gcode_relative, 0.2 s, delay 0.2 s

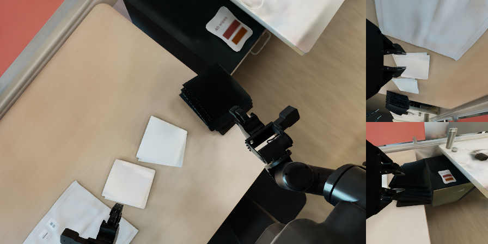R 246 -282 135, 59 -17 -79, -76 22 -61, 40. L 356 230 74, 22 -53 -82, 31 -76 58, 35. Camera 341 -105 1137, 3 -5 -100, -78 -62 1

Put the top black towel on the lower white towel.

T1 G91 G1 X13.5 Y-3.8 Z-17.2 A-0.2 B-0.3 C-0.6 S39.9
T2 G91 G1 X0.0 Y0.0 Z0.0 A0.0 B0.0 C0.0 S35.8
